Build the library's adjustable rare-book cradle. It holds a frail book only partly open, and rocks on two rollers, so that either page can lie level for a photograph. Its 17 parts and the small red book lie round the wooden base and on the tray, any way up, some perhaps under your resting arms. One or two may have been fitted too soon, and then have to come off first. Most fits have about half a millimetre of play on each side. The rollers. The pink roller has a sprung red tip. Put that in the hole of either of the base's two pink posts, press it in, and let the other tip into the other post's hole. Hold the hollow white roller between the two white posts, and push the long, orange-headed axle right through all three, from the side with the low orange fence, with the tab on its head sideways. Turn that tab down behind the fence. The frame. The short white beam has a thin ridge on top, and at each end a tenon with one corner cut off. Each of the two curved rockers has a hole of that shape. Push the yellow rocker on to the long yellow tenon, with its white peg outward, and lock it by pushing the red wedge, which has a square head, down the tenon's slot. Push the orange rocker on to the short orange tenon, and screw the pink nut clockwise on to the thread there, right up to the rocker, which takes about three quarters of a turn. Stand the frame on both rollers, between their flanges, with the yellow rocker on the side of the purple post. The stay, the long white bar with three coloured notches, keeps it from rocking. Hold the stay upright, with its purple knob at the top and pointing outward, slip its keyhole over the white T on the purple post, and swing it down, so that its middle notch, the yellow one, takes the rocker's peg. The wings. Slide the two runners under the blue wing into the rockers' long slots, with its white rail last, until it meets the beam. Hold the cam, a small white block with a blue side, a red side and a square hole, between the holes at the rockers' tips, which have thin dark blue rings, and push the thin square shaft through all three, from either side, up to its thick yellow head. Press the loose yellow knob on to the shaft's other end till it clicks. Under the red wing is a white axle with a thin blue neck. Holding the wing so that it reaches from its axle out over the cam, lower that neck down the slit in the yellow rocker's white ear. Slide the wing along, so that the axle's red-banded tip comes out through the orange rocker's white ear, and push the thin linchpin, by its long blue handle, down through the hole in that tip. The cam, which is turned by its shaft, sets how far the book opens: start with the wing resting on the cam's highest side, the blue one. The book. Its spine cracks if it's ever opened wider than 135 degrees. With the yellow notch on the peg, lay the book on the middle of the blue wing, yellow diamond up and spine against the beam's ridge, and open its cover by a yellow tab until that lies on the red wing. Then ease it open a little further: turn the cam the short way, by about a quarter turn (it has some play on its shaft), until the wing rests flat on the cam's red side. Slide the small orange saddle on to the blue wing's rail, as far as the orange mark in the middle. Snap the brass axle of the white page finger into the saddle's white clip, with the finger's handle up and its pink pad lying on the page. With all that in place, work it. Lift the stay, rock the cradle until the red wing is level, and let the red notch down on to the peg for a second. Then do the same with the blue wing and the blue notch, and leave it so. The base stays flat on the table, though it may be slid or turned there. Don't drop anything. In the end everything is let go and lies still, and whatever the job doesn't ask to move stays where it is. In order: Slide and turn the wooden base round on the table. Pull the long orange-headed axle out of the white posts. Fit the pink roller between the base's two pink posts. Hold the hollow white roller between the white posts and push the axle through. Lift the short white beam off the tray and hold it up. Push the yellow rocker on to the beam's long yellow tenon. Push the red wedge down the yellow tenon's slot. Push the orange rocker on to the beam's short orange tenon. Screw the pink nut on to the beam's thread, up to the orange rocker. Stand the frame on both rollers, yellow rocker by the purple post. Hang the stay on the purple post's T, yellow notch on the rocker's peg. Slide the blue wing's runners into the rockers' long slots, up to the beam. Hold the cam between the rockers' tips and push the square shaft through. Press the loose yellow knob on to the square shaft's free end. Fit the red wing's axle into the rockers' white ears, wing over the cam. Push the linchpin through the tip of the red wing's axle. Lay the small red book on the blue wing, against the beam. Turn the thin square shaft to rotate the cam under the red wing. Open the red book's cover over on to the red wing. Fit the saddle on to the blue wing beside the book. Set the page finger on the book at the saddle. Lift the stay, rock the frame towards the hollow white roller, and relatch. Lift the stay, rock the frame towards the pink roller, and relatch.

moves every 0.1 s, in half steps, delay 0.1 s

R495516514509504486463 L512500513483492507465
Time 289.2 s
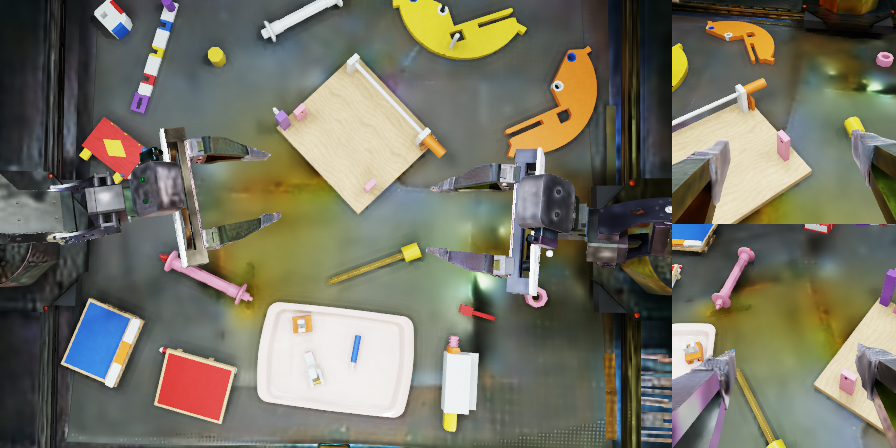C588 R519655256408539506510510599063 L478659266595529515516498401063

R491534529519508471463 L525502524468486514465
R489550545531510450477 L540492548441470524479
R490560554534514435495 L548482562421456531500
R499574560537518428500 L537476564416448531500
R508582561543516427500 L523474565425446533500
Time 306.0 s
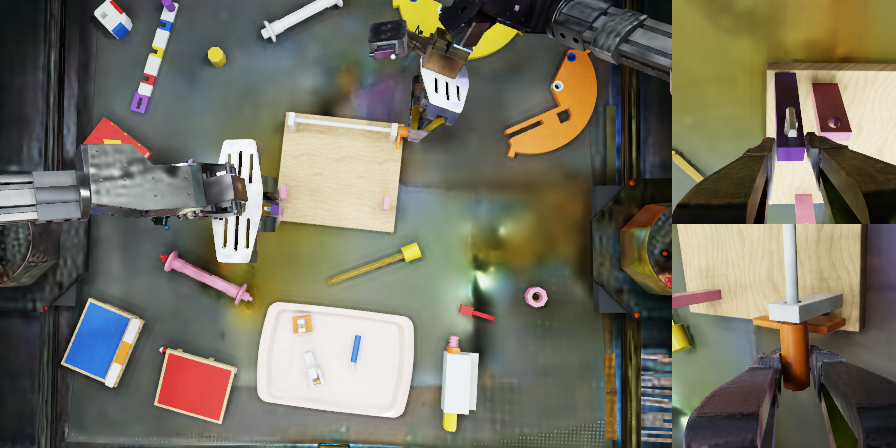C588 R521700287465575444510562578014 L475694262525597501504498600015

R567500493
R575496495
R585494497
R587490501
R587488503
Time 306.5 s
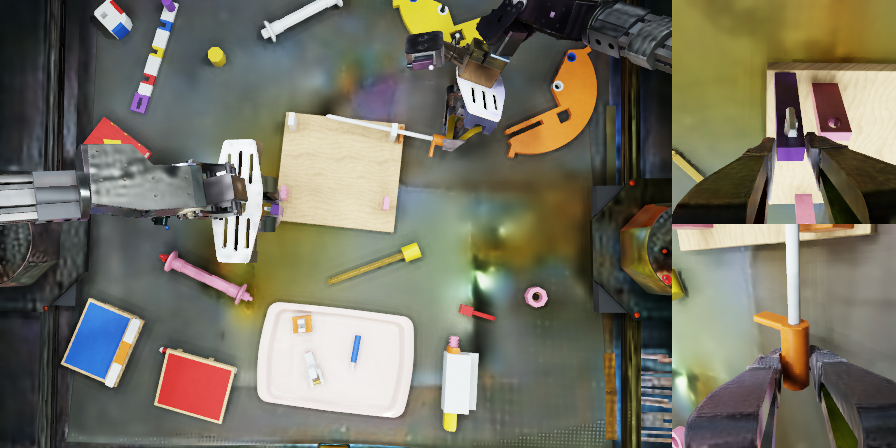C588 R536701284468575442511563577014 L475694262525597501504498600015

R587486503
R582486504502502506490
R578488505502502506490
R568488505504502505490
R557488503
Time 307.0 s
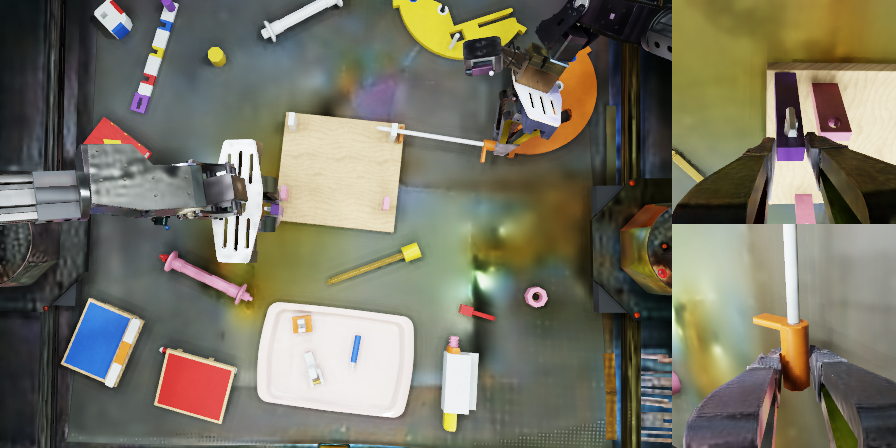C588 R554701282468575442510563577014 L475694262525597501504498600015

R542488504
R532488506
R519488506
R512490503
R507490502
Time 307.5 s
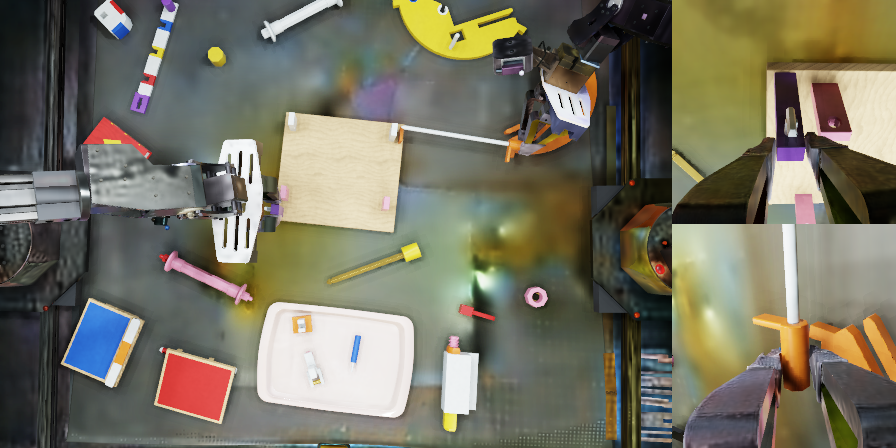C588 R561701283468576443512563577014 L475694262525597501504498600015

R504490502
R502490503
R501490504
R501490504
R501490504
R501492504
R501494502
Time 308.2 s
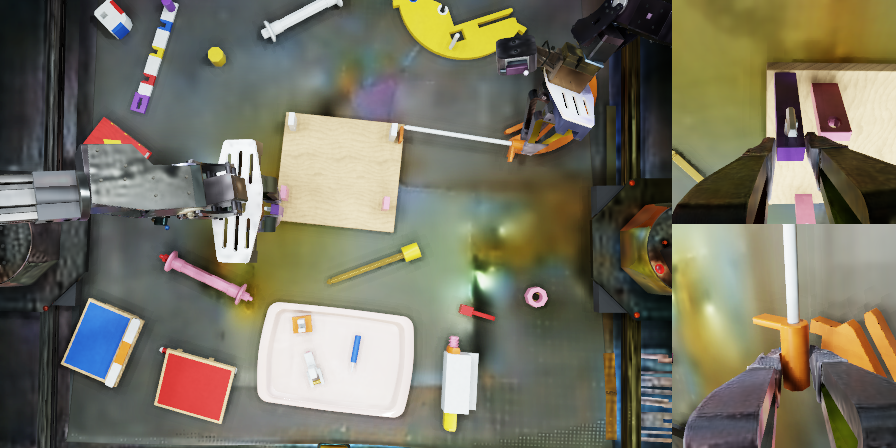C588 R562700283467576444511562577014 L475694262525597501504498600015

hold
hold
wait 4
L500500500502500499520
L500500500500500500520
L498500501500500500515
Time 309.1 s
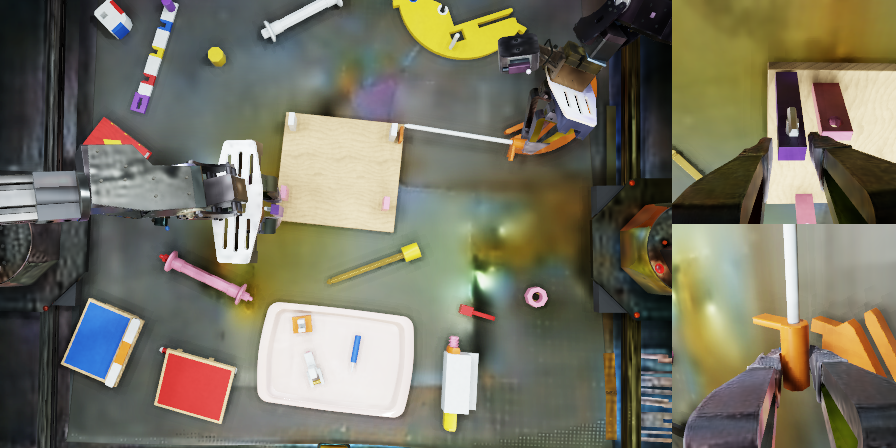C588 R562700283466576444510562578014 L475694262525597500504498600018

L498500511
L498500511
L497502510
L499500508
L498500507
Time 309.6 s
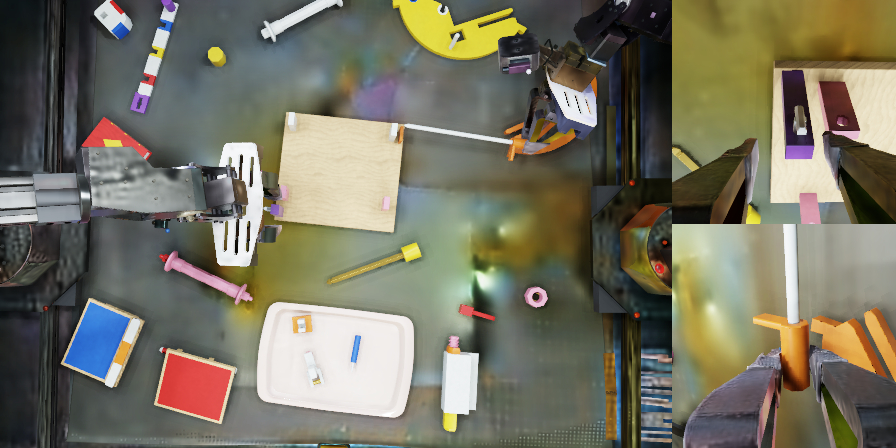C588 R562700283466576444510562578014 L475694261525597500504499600033

L498500504
hold
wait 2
L492474499501500502506
L485448496501502502506
L450450459501516509500
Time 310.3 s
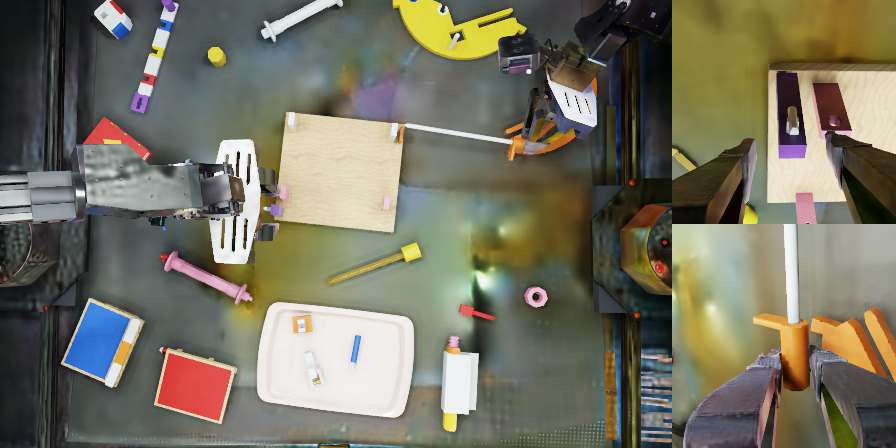C588 R562700283466576444510562578014 L474693262525597500504498600036

L422462423503532518500
L392488400506544525500
L377510396507548530500
L382526420508544529500
L391536439509540526500
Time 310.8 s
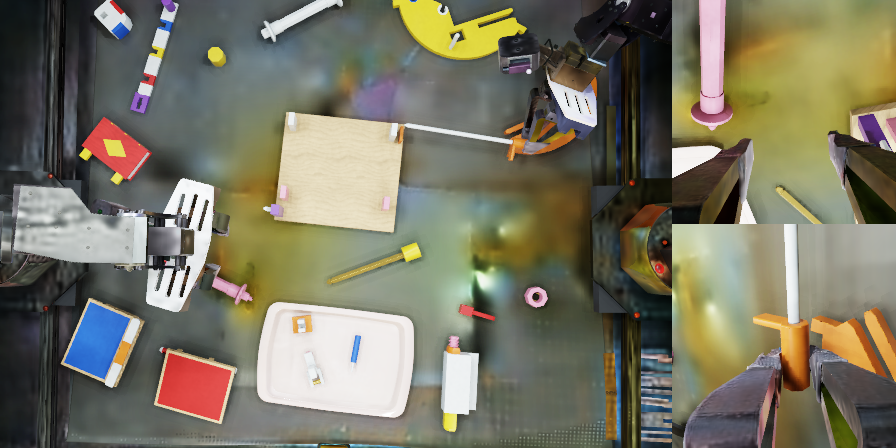C588 R562700283466576444510562578014 L454687246510600499529498596039

L430544465506526518500
L465548483503514510500
L486534495501504504500
L493520498
L496510498
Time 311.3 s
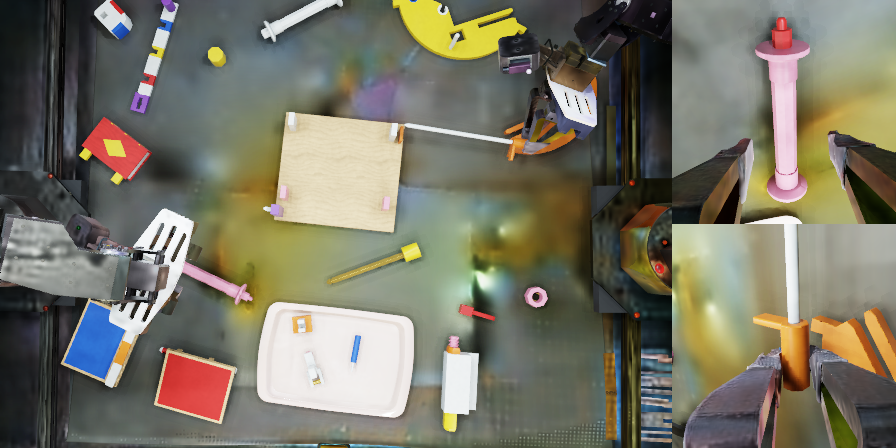C588 R562700283466576444510562578014 L443694240501600501543498590039

L496508498
L496508498
L496508498
L496506498
hold
hold
